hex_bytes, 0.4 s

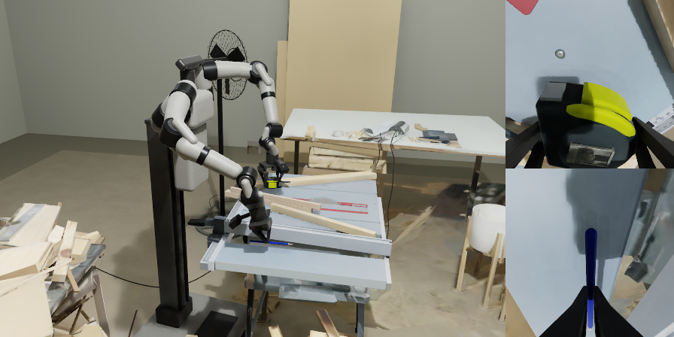R 48 771 1391, 27 96 3, 15 -7 99, 6. L 86 756 1903, -1 100 -1, -87 -1 -49, 69. Camera 819, 0 34 94, 100 0 0

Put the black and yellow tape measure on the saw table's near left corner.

73B9B26417F78007FBFFF5926927C480E8058E6AFC
